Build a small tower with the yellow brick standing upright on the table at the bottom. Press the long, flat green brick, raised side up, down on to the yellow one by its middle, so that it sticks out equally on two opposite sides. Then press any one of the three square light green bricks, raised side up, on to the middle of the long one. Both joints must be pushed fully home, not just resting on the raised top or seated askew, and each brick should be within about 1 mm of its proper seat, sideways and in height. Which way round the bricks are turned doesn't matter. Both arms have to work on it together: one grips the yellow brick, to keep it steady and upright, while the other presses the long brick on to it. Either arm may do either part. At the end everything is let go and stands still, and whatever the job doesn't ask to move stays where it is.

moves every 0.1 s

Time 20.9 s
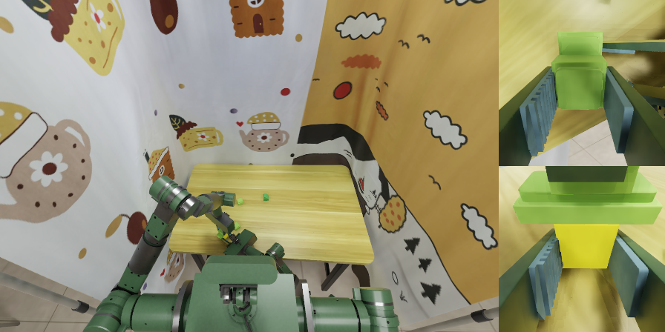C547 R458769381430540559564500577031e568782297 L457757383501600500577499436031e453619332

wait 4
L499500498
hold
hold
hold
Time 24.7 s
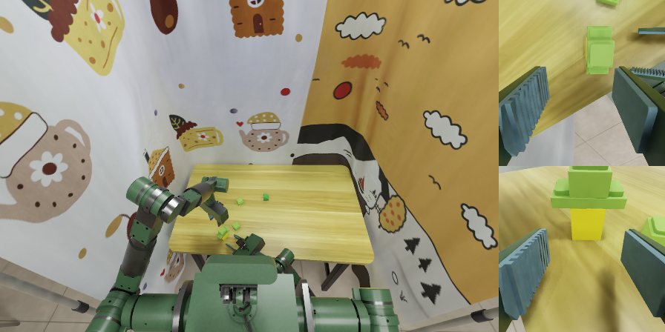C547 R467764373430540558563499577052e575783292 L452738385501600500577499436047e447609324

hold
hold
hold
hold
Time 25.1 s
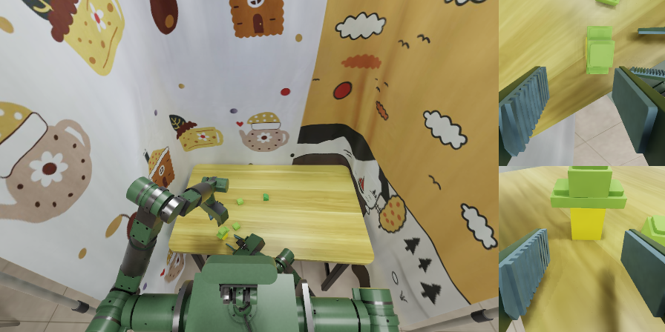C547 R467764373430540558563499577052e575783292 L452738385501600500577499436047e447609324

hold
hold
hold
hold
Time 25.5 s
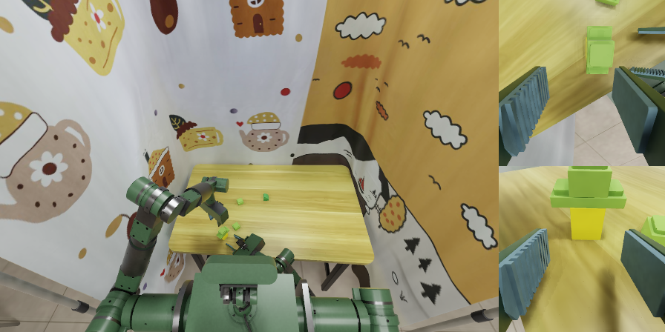C547 R467764373430540558563499577052e575783292 L452738385501600500577499436047e447609324

hold
hold
hold
hold
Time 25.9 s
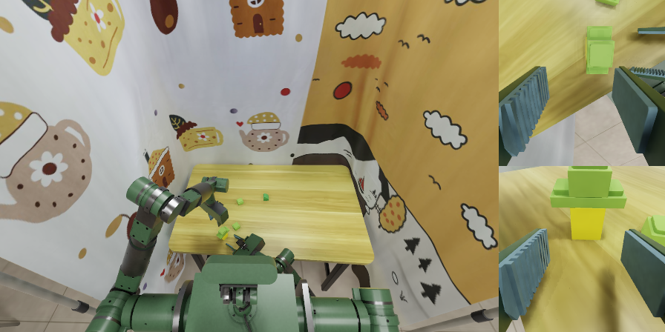C547 R467764373430540558563499577052e575783292 L452738385501600500577499436047e447609324

done
